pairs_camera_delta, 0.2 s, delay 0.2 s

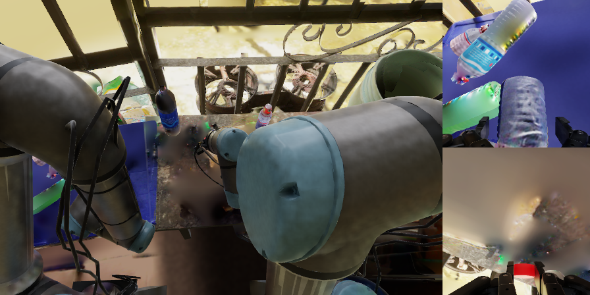R -41 -26 862, -24 -6 97, -86 48 -18, 28. L -460 121 889, -57 16 81, 79 -16 59, 83. Camera 867, 5 -46 -89

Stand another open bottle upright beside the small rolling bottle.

R: position x=-137 y=+4 z=+36 rotation rx=+8.5 ry=-7.3 rz=+9.1 grip=-28 | L: position x=+0 y=+0 z=+0 grip=-1
